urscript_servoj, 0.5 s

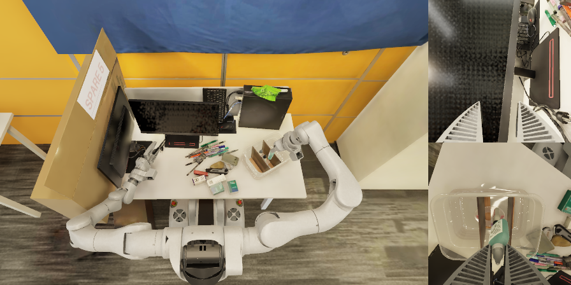R joints 38 -81 -118 -106 -104 72 -21, 508 -382 249, 28 16 -95, -49 87 1, 19. L joints 69 78 64 -96 15 -6 40, 596 286 149, 91 -40 -8, -14 -13 -98, 53. Camera -130 -25 1473, 49 -2 -87, -3 -100 1
servoj([0.6552, -1.4137, -2.0614, -1.8470, -1.8134, 1.2591, -0.3691]) # right
rq_move(214) # right
servoj([1.2024, 1.3574, 1.1173, -1.6747, 0.2570, -0.0986, 0.6967]) # left
rq_move(142) # left

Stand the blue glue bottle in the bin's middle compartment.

servoj([0.8059, -1.3856, -2.2506, -1.8233, -1.8113, 1.2185, -0.3884]) # right
rq_move(223) # right
servoj([1.2817, 1.3439, 1.0292, -1.6681, 0.2693, -0.1040, 0.6902]) # left
rq_move(141) # left
